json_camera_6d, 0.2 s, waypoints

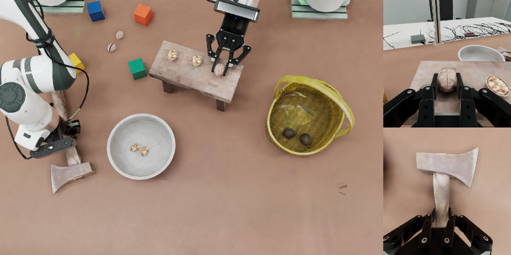R -414 34 1064, 1 30 95, -95 31 -9, 38. L 81 -168 922, -33 95 -1, -94 -32 11, 32. Camera 1033, -1 -31 -95
{"right": {"position": [-0.414, 0.034, 1.064], "rotation": [0.325, 0.900, -0.290, -0.946, 0.312, -0.089], "gripper": 0.038}, "left": {"position": [0.081, -0.168, 0.922], "rotation": [-0.105, -0.043, -0.994, -0.940, -0.323, 0.113], "gripper": 0.032}}

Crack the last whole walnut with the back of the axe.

{"right": {"position": [-0.412, 0.033, 1.061], "rotation": [0.324, 0.898, -0.298, -0.946, 0.312, -0.089], "gripper": 0.000}, "left": {"position": [0.081, -0.169, 0.925], "rotation": [-0.101, -0.035, -0.994, -0.939, -0.328, 0.107], "gripper": 0.000}}
